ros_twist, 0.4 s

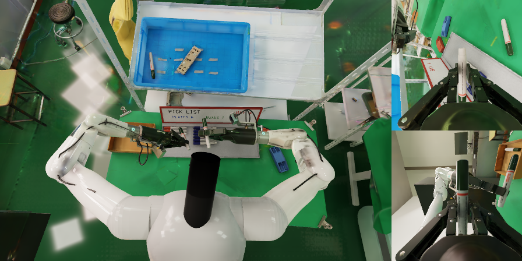R 339 -21 333, 6 100 0, 0 0 -100, 16. L 328 53 217, -3 -84 -54, -46 49 -74, 17. Camera 32 10 1247, 33 -1 -94, 1 -100 1

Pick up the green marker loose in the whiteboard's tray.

right_twist: {linear: {x: 0.000, y: 0.000, z: 0.000}, angular: {x: 0.00, y: 0.00, z: 0.00}}
right_gripper: {position: 0.000}
left_twist: {linear: {x: -0.051, y: -0.058, z: 0.199}, angular: {x: -0.96, y: -0.84, z: -0.25}}
left_gripper: {position: 0.000}
